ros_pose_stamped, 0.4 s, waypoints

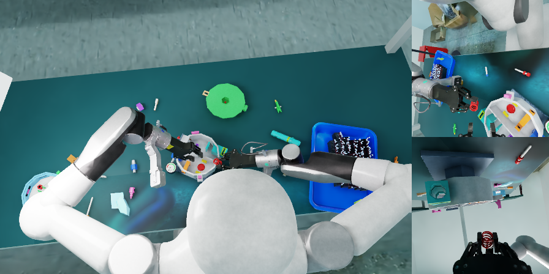R 318 -17 182, 11 92 -39, -97 18 15, 21. L 332 72 245, -18 -65 -74, -8 76 -64, 33. Camera 8 51 1260, 36 -2 -93, -9 -100 -1
right_pose: {position: {x: 0.3179, y: -0.0166, z: 0.1821}, orientation: {x: -0.501, y: 0.665, z: 0.400, w: 0.382}}
right_gripper: {position: 0.0208}
left_pose: {position: {x: 0.3317, y: 0.0722, z: 0.2452}, orientation: {x: 0.007, y: -0.933, z: 0.345, w: 0.100}}
left_gripper: {position: 0.0329}

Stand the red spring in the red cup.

right_pose: {position: {x: 0.3177, y: -0.0166, z: 0.1819}, orientation: {x: -0.501, y: 0.665, z: 0.400, w: 0.382}}
right_gripper: {position: 0.0000}
left_pose: {position: {x: 0.3337, y: 0.0398, z: 0.2413}, orientation: {x: -0.056, y: -0.939, z: 0.324, w: 0.098}}
left_gripper: {position: 0.0336}
